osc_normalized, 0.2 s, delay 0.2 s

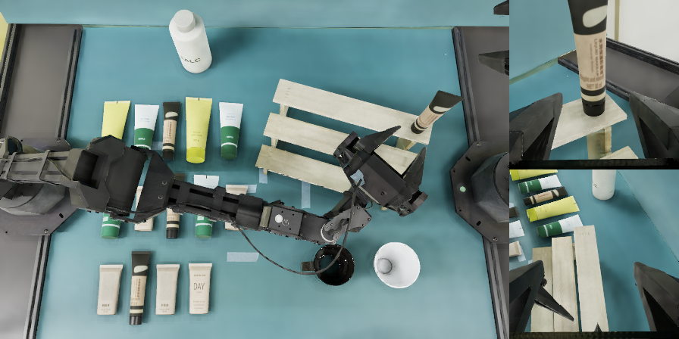R 90 -254 404, 33 80 -50, 92 -39 0, 62. L 46 -233 176, 72 -69 -6, -69 -72 -2, 47. Camera -173 -2 778, 27 3 -96, 2 -100 -3

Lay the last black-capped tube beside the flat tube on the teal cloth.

[0.000, 0.000, 0.000, 0.000, 0.000, 0.000, -1.00, 0.000, -0.007, -0.006, 0.002, 0.006, 0.001, -0.48]
